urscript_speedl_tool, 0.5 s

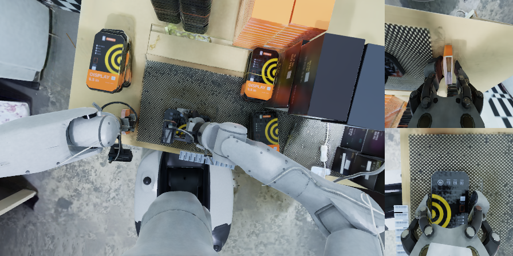R -46 706 -60, -61 78 16, 18 -6 98, 92. L -235 701 -56, 0 100 0, -100 0 5, 25. Camera 717, 0 99 -11, 100 0 0

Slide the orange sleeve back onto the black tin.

speedl(in_tool([0.003, -0.001, 0.000, 0.00, 0.01, -0.01]), a=5) # right
rq_move(96) # right
speedl(in_tool([-0.001, -0.001, -0.001, 0.00, 0.00, 0.00]), a=5) # left
rq_move(230) # left
